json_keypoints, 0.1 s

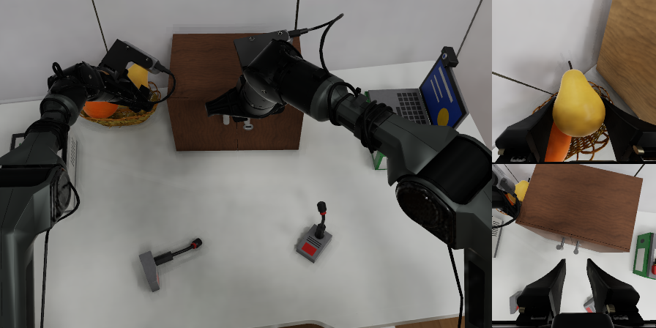R 441 -52 198, 46 7 -88, 14 -99 0, 35. L 636 169 75, 60 -31 -74, -61 -77 -18, 69. Camera -125 36 869, 56 -8 -83, -14 -99 0
{"right": {"points": [385.0, -60.0, 304.6, 436.8, -24.7, 198.5, 444.3, -79.5, 198.4]}, "left": {"points": [564.1, 206.7, 163.0, 609.2, 135.2, 67.0, 663.5, 203.7, 82.5]}}

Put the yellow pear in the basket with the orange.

{"right": {"points": [385.0, -60.1, 304.6, 436.8, -25.6, 198.5, 444.2, -78.7, 198.4]}, "left": {"points": [565.1, 205.5, 164.1, 613.8, 138.3, 69.1, 661.1, 198.2, 82.7]}}
